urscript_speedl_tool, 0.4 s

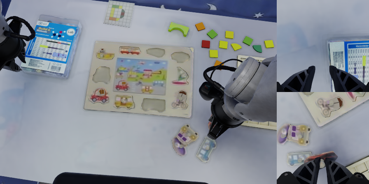R 202 701 170, -5 100 4, 58 0 81, 10. L -315 690 322, 0 100 0, 25 0 97, 24. Camera 794, 0 94 33, 100 0 0

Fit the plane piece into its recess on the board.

speedl(in_tool([0.197, 0.142, 0.055, -0.11, 0.10, -1.21]), a=5) # right
rq_move(255) # right
speedl(in_tool([0.000, 0.000, 0.000, 0.00, 0.00, 0.00]), a=5) # left
rq_move(182) # left
